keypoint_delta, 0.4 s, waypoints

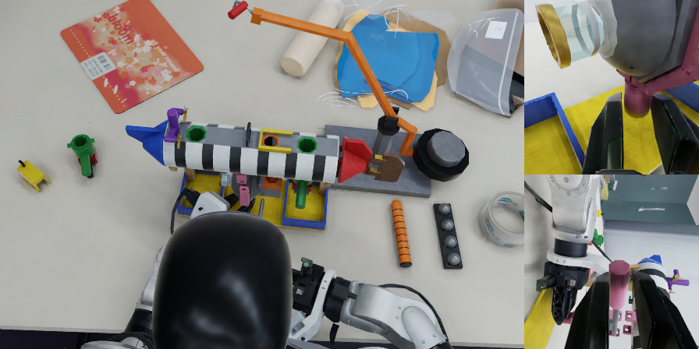R -7 759 282, -92 12 38, -11 -99 4, 14. L -26 849 444, 63 11 77, 77 1 -64, 18. Camera 893, 0 87 50, 100 0 0

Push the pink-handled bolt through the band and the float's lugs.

R478497504495474498501487497 L500500500490500509510500491
